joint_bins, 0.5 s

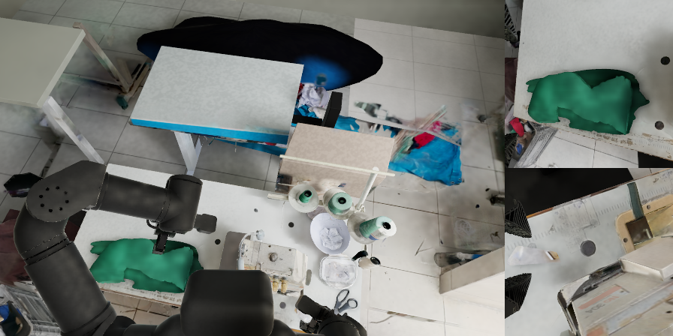R joints 47 -23 4 -119 36 29 46, 120 -247 45, 16 27 -95, 86 -52 0, 44. L joints -131 27 -132 -131 87 76 -13, 324 255 372, 4 39 -92, -100 4 -2, 95. Camera 31 -49 1401, 46 2 -89, 4 -100 0

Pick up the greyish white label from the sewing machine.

123 131 131 137 128 125 124 116 128 128 128 128 128 128 128 255
